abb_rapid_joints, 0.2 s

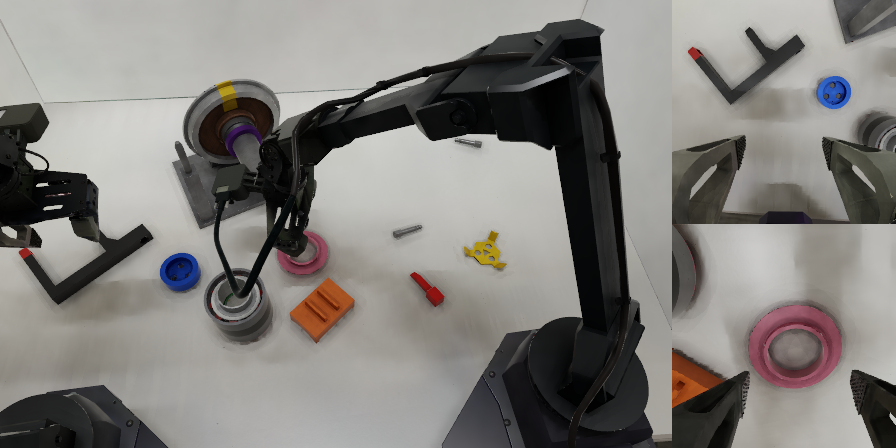R joints 43 30 12 -2 47 -30, 311 2 69, 2 1 -100, 96 -26 1, 67. L joints 1 -21 46 0 55 1, 259 294 204, 16 1 -99, -2 -100 -1, 67. Camera -119 -3 715, 56 -8 -83, -15 -99 -1
T_ROB_R: MoveAbsJ [43.0,29.9,12.1,-2.3,47.3,-29.8], vmax, fine, tool0;
T_ROB_R: g_MoveTo 67.0;
T_ROB_L: MoveAbsJ [1.2,-20.8,45.9,0.1,54.8,0.8], vmax, fine, tool0;
T_ROB_L: g_MoveTo 66.7;

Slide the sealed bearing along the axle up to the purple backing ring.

T_ROB_R: MoveAbsJ [43.1,31.8,12.0,-2.6,46.5,-31.0], vmax, fine, tool0;
T_ROB_R: g_MoveTo 67.6;
T_ROB_L: g_MoveTo 67.6;
